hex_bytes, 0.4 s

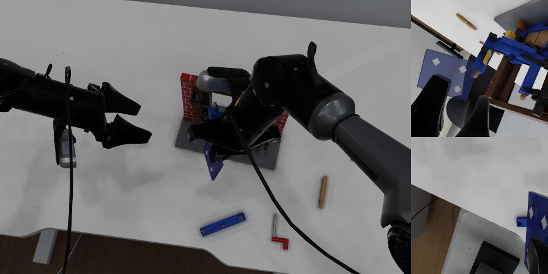R 19 678 263, -35 93 -9, 92 36 15, 4. L -117 686 322, 82 57 0, -32 46 83, 76. Camera 886, 0 92 40, 100 0 0

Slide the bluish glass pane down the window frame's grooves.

AA28A86A44D69CC5A3FFF8098177E57E47FB7E43C0
